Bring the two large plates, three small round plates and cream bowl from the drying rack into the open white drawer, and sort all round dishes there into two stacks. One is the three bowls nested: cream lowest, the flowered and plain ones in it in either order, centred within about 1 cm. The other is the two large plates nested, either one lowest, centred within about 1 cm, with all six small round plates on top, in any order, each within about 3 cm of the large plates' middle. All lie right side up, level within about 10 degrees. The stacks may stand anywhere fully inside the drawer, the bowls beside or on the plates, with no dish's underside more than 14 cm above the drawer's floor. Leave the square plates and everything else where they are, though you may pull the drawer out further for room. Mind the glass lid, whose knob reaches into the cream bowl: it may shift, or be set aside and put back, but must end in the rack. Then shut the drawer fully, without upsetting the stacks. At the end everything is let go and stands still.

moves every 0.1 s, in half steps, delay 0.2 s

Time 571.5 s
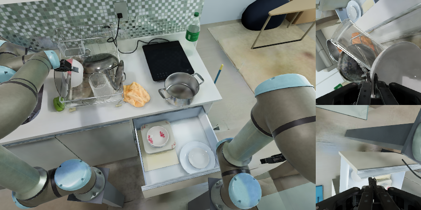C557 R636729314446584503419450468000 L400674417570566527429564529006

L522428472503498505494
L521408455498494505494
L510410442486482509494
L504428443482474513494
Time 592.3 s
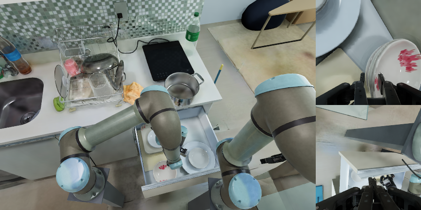C557 R636729314446584503419450468000 L526823336480590460459456420028

hold
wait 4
L503482507
L508464516
L514442529498508501500
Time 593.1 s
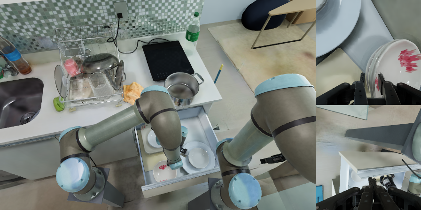C557 R636729314446584503419450468000 L526823336480590461459456420028

L514438535496516502500
L516440539495530503500
L514450540494536505500
L514454540494540507500
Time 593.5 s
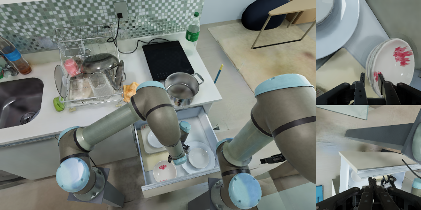C557 R636729314446584503419450468000 L528814340476589461455454424028

L514454540493538508500
L514452540494538505500
L513454538492540506500
L511456539494538505500
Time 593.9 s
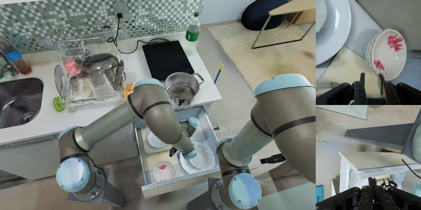C557 R636729314446584503419450468000 L530805347463586465440449438028

L514456535494538507500
L512464530495530504500
L511470524495524504500
L506484513496512502500
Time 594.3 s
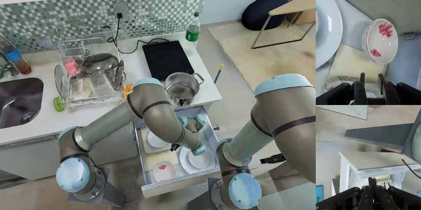C557 R636729314446584503419450468000 L532798354452583471430444456028

L503492507
hold
hold
L499510512500506500500
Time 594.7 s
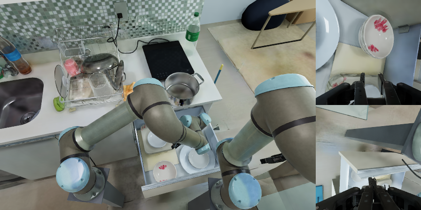C557 R636729314446584503419450468000 L533795356448581474428442463028

L490536540503524505500
L479570578501546513500
L469592605498562519500
L470596611493566523500
L471582599493558523500
